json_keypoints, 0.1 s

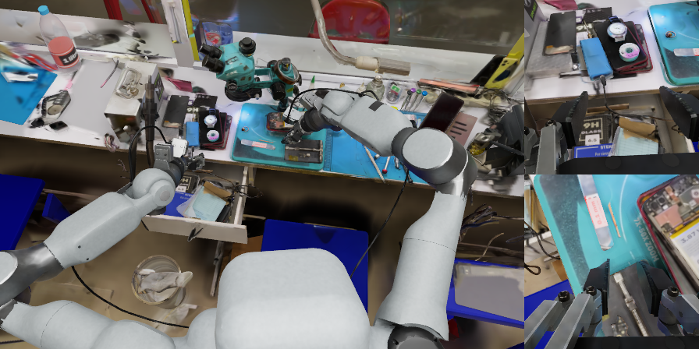R 687 -85 69, 27 39 -88, 83 -56 1, 29. L 609 216 126, 72 -15 -67, -21 -98 0, 69. Camera -38 30 1127, 49 -2 -87, -5 -100 0
{"right": {"points": [654.6, -131.3, 174.6, 666.7, -71.5, 68.4, 707.4, -98.7, 69.0]}, "left": {"points": [522.4, 234.4, 206.9, 599.9, 172.6, 125.9, 618.4, 259.6, 126.0]}}

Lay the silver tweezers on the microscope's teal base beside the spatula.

{"right": {"points": [626.5, -184.7, 173.6, 646.0, -126.2, 67.8, 682.4, -158.7, 67.8]}, "left": {"points": [522.4, 234.6, 206.7, 599.7, 172.1, 125.7, 618.5, 260.4, 125.7]}}
